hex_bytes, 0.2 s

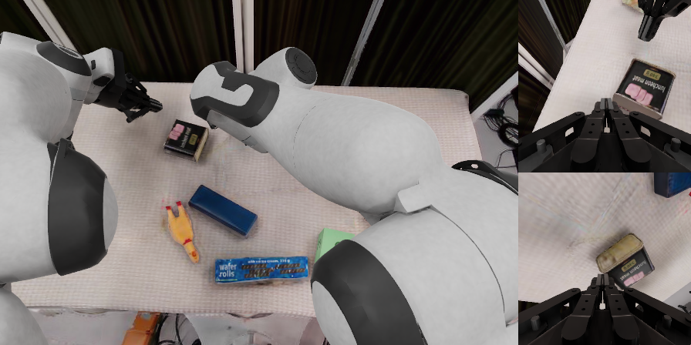R -84 756 438, -50 85 16, -72 -31 -62, 1. L -241 753 481, 61 77 17, 21 5 -98, 1. Camera 852, 2 93 38, 100 -2 0

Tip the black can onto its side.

86B80E8637E98127D8FFF7F28527FE6E272A6F3FFD
